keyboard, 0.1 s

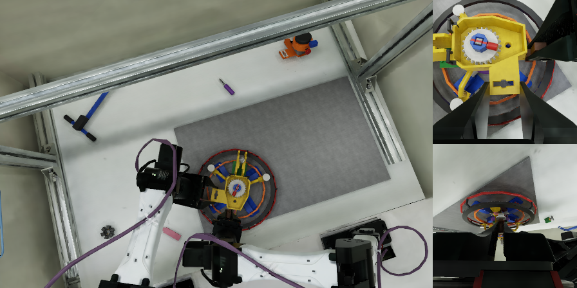R 34 871 -44, 3 97 25, -98 -3 22, 12. L -16 854 18, 44 89 -8, -21 2 -98, 38. Camera 956, 0 98 19, 100 0 0

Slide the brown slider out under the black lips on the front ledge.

R> d1 x12 L> x38
